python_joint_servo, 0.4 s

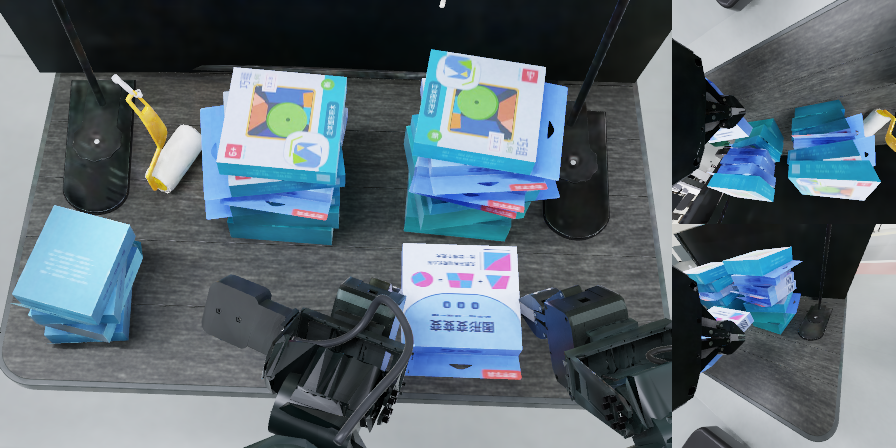R joints 9 -25 18 -114 -113 -7 -56, 443 -162 129, 59 27 -76, -73 -22 -65, 0. L joints -27 22 -73 -106 124 -52 50, 446 -17 127, 59 -28 -76, 72 -24 65, 0. Camera 163 29 907, 42 1 -91, 2 -100 0
right.servo_j([0.158, -0.435, 0.308, -1.998, -1.974, -0.116, -0.976])
right.gripper.move(0.000)
left.servo_j([-0.467, 0.380, -1.276, -1.846, 2.162, -0.909, 0.881])
left.gripper.move(0.000)

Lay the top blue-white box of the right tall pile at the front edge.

right.servo_j([0.135, -0.395, 0.362, -1.800, -1.950, -0.083, -0.818])
left.servo_j([-0.414, 0.349, -1.254, -1.663, 2.254, -0.780, 0.694])
